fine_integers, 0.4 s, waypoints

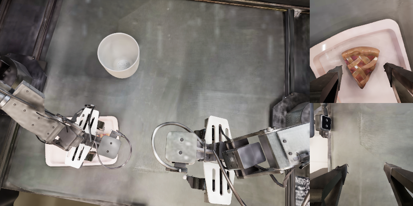R -161 -103 201, -17 36 -92, 99 4 -16, 52. L -140 153 30, -4 -19 -98, -99 14 1, 62. Camera -162 -25 698, 24 4 -97, 15 -99 0
-16067,-10349,20140,-19331,-19584,-2029,5194,-13997,15300,2952,19572,-22457,1818,6156

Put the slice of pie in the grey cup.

-16033,-10299,20171,-19307,-19585,-2032,5312,-13574,15842,2207,19716,-22581,1724,6198
